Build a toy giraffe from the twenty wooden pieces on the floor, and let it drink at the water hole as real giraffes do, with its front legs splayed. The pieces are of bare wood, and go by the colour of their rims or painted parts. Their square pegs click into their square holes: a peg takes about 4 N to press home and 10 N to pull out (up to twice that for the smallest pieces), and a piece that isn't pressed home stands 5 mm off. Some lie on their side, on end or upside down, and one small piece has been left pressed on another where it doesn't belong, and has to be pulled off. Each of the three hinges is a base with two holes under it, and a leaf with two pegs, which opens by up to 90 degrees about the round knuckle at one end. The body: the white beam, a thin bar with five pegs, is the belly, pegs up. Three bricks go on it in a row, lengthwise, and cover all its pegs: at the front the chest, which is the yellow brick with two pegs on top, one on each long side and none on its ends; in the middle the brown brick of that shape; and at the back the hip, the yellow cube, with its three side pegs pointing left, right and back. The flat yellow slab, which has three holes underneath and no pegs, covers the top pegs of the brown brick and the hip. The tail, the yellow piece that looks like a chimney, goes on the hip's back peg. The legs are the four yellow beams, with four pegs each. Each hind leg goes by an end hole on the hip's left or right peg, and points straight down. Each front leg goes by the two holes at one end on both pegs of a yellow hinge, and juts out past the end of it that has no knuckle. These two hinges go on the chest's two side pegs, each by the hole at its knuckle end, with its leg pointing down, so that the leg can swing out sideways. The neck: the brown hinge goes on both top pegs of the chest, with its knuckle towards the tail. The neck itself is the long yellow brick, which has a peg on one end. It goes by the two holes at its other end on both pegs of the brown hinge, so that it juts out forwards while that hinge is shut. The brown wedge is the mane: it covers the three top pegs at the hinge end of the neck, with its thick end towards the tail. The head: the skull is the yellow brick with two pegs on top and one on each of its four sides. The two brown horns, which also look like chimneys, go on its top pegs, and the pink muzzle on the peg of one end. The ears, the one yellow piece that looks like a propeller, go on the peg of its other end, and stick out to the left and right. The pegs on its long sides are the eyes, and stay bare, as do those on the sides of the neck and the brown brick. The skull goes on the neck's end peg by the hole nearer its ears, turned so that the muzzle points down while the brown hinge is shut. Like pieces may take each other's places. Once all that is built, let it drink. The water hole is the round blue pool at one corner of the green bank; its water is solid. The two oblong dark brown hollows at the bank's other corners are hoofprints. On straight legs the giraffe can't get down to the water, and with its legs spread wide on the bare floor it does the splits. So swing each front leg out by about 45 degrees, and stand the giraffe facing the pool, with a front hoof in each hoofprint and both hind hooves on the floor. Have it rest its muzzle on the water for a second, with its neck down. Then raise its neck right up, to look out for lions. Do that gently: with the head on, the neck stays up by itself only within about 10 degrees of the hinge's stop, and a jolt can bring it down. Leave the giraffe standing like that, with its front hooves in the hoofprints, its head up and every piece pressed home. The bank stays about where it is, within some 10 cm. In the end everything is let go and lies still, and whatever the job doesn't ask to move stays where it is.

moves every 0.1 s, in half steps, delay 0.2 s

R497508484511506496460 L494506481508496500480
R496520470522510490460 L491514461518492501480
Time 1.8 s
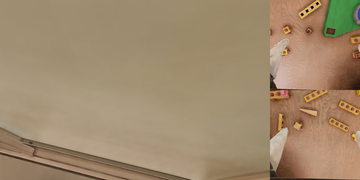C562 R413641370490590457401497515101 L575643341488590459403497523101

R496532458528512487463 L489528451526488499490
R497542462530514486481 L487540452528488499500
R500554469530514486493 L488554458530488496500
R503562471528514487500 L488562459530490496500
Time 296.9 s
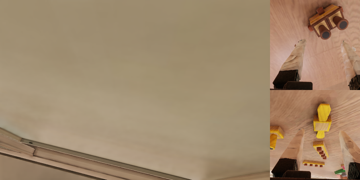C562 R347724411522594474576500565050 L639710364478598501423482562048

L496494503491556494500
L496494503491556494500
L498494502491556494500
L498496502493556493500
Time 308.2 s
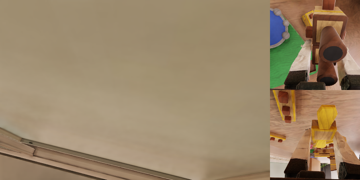C562 R387716395547586483536499593030 L528684347470572562548455576031

R612468456484464481490
R610468459484464481490
R610468459482464481490
R610468459480464481490
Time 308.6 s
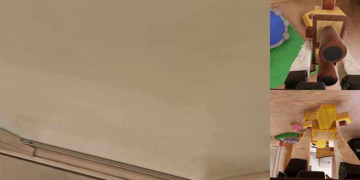C562 R409711387561578489511505599030 L528684347470572562548455575031

R610466459480464479490
R610466459477466478490
R608466457476468478490
R608466459475468476490
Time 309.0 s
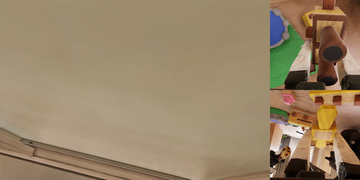C562 R430706379572569496488518598030 L528684347470572562548455575031

R608466459475468476490
R608468457473470477490
R610468455471472475490
R610468455471474475490
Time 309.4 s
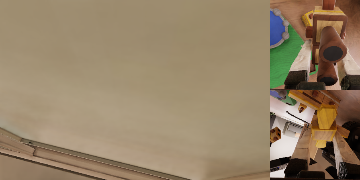C562 R451700373582557503472536589030 L528684347470572562548455575031

R608468455470476473490
R604462458473484477490
R603456462476490480490
R601442473480498481490
